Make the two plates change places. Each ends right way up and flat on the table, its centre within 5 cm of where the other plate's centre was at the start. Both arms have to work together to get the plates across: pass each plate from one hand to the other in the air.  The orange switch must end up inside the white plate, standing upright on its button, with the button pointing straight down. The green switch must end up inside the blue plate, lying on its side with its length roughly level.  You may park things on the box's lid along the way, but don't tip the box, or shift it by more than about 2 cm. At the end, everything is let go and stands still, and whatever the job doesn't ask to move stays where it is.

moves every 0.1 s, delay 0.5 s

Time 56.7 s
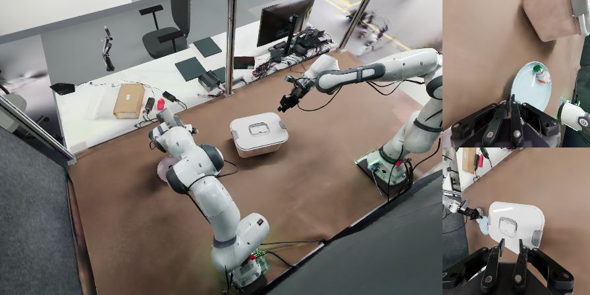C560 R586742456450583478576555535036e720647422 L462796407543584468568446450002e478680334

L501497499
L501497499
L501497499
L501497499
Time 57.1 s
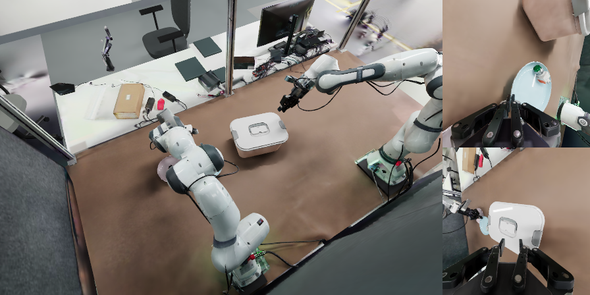C560 R586742456450583478576555535036e720647422 L463796406544584468568446451002e478680334

L501497499
L500497500
L500498501
L500498501
L500498501
L500498501
L500498501
L500498501
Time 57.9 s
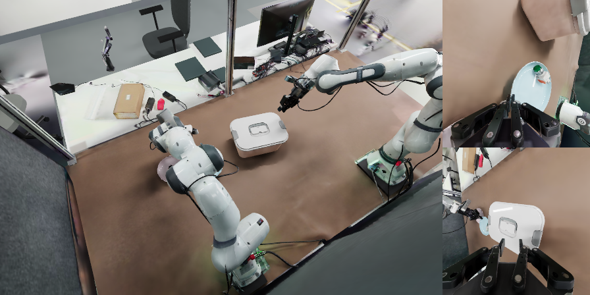C560 R586742456450583478576555535036e720647422 L463796405544583467568445451002e478680334

L499499501
L499499501
L499499502
L499499502
L500499502
hold
L502490502500499500497
L505480503500497500497
L510460505500495500497
L514444505500493501497
L518427505500491501497
L521418504500489502497
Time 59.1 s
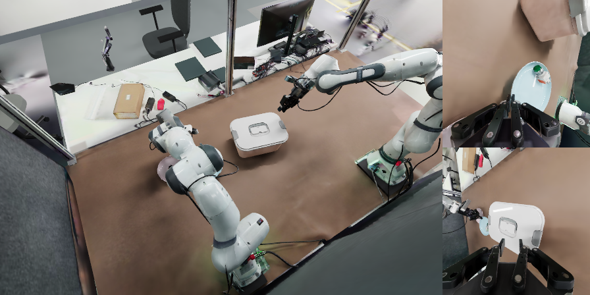C560 R586742456450584478576555535036e720647422 L463795405545583468567445451002e478680333

L531421504500485502497
L539428504499481502497
L554451507499475501497
L565471510499470501497
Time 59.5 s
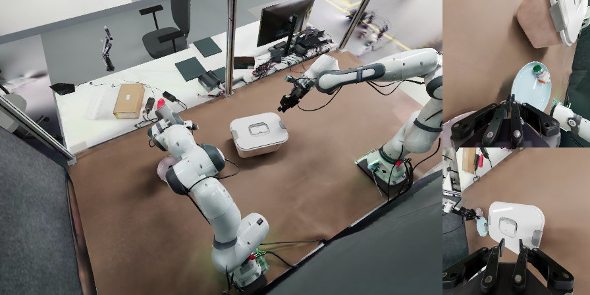C560 R586742456450584478576555535036e720647422 L467785408548583470569444455002e480676331

L573491514499465502497
L576504516499462503497
L577508515499461503497
L576508515499461504497
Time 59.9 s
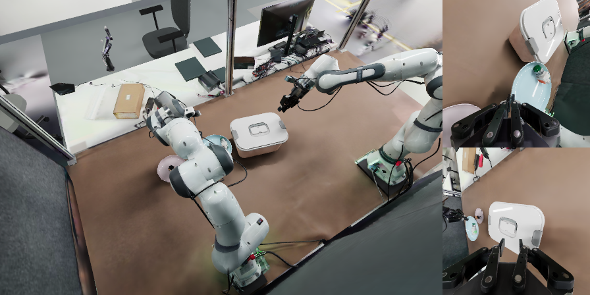C560 R586742456450584478576555535036e720647422 L476760412552583478576444466002e486664324

R494502496500501500500 L574505514500460504497
R489505491500503500500 L573503515500460505497
R484506488500504500500 L565501513500463505497
R481507488500505500500 L557500512500467505497
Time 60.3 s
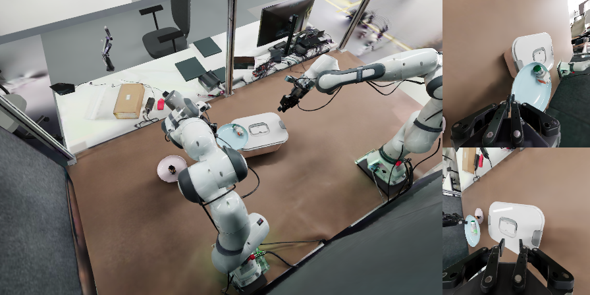C560 R586742456450584478576555535036e720647422 L498753419558581496581442495002e496655316

R483506493501504500500 L541499510501474504497
R487504498501503500500 L528498509502479503497
R491502503501503500500 L511497507502487502497
R494501505502503501500 L500497506502492502497
